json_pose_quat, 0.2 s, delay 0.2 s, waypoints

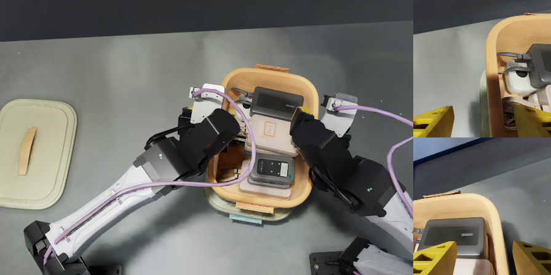R 293 -218 322, 85 -12 -52, -24 -96 -17, 48. L 318 -2 295, 73 -24 -63, -26 -96 6, 49. Camera -13 27 1118, 32 -2 -95, -6 -100 0
{"right": {"position": [0.293, -0.218, 0.322], "rotation": [0.013, -0.859, 0.148, -0.491], "gripper": 0.048}, "left": {"position": [0.318, -0.002, 0.295], "rotation": [0.085, 0.898, -0.106, 0.419], "gripper": 0.049}}

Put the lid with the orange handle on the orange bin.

{"right": {"position": [0.275, -0.245, 0.325], "rotation": [-0.026, -0.870, 0.125, -0.477], "gripper": 0.049}, "left": {"position": [0.338, 0.090, 0.323], "rotation": [0.087, 0.872, -0.087, 0.473], "gripper": 0.050}}
